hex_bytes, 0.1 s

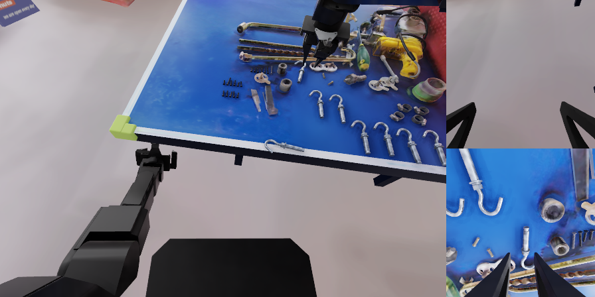R 230 339 460, -2 100 0, -95 -2 33, 27. L -257 696 386, -11 55 83, 98 18 1, 99. Base. Camera 407, 0 87 50, 100 0 0

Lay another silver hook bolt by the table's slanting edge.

7DB81A8137FA809815B7380080080080080080002A800800800
